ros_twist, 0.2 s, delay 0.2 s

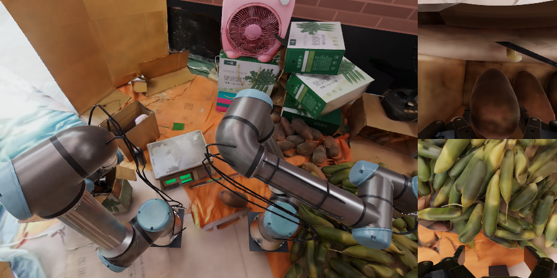R 22 -509 386, 0 0 -100, -100 9 0, 84. L 175 565 144, 2 -14 -99, -17 97 -14, 66. Camera -195 43 1211, 54 0 -84, 4 -100 2

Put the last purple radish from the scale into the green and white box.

right_twist: {linear: {x: 0.000, y: 0.000, z: 0.000}, angular: {x: 0.00, y: 0.00, z: 0.00}}
right_gripper: {position: 0.085}
left_twist: {linear: {x: 0.000, y: 0.000, z: -0.009}, angular: {x: 0.00, y: 0.00, z: 0.00}}
left_gripper: {position: 0.026}
